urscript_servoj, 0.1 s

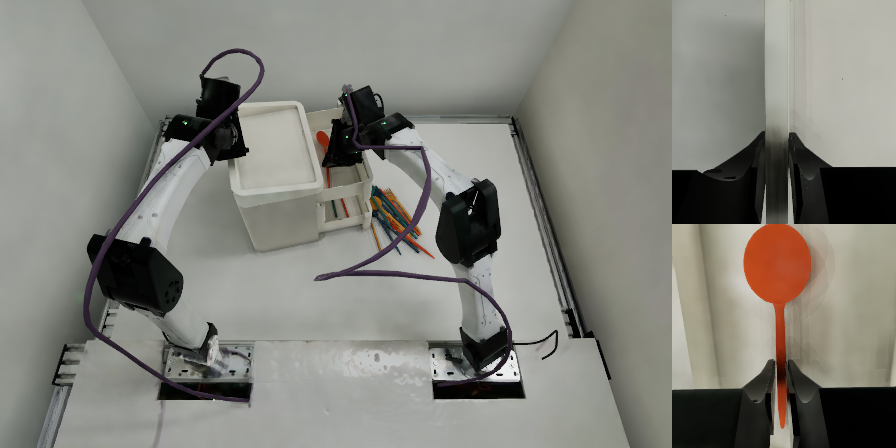R joints 32 124 116 -40 -12 32, 449 32 181, 45 51 -73, 19 -86 -48, 6. L joints -14 94 96 -50 -20 -20, 415 254 262, 69 18 -70, 25 -97 0, 15. Camera -175 12 950, 50 0 -87, 1 -100 0
servoj([0.5508, 2.1574, 2.0286, -0.6958, -0.2133, 0.5619]) # right
rq_move(237) # right
servoj([-0.2427, 1.6356, 1.6773, -0.8796, -0.3524, -0.3472]) # left
rq_move(212) # left

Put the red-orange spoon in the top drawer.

servoj([0.5582, 2.1321, 2.0201, -0.6619, -0.2015, 0.5644]) # right
rq_move(194) # right
servoj([-0.2378, 1.6529, 1.6810, -0.8883, -0.3471, -0.3567]) # left
rq_move(255) # left
